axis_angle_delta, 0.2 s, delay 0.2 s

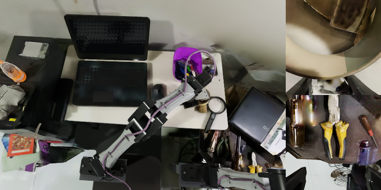R 12 -541 151, 0 1 -100, -1 -100 -1, 72. L 342 -168 128, 4 -20 -98, -95 -30 2, 42. Camera 56 58 1003, 33 1 -94, 6 -100 1

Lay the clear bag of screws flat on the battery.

right position: 0.0 0.0 0.0; rotation: -0.98 -0.14 0.12 0.1; gripper: 7.2
left position: -0.2 0.3 -0.4; rotation: 0.99 0.11 -0.02 0.5; gripper: 3.1
